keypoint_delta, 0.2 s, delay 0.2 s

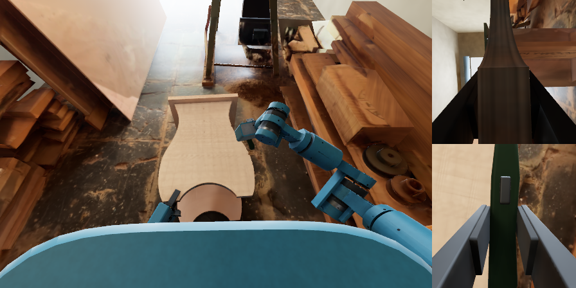R 133 617 488, -11 90 42, 97 0 25, 21. L -169 766 295, 39 1 92, -2 100 0, 23. Base. Camera 1263, 0 81 59, 100 1 0

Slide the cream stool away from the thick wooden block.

R517490500528501507488502494 L488500503499493500499507500 B500500500
